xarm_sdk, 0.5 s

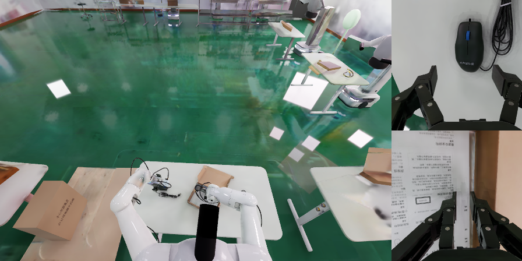R 506 -65 42, 39 3 -92, 84 -41 34, 18. L 544 325 106, 30 -6 -95, -94 17 -31, 75. Camera -68 36 1406, 68 0 -73, 0 -100 1
right.set_servo_cartesian([506.2, -64.6, 41.7, 159.6, -10.9, 68.1])
right.set_gripper_position(163)
left.set_servo_cartesian([544.0, 325.4, 106.4, -161.9, -0.2, -100.3])
left.set_gripper_position(672)

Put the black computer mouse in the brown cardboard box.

right.set_servo_cartesian([511.7, -66.9, 44.0, 159.5, -11.1, 68.0])
right.set_gripper_position(167)
left.set_servo_cartesian([544.0, 325.6, 106.5, -161.9, 0.0, -100.4])
left.set_gripper_position(678)
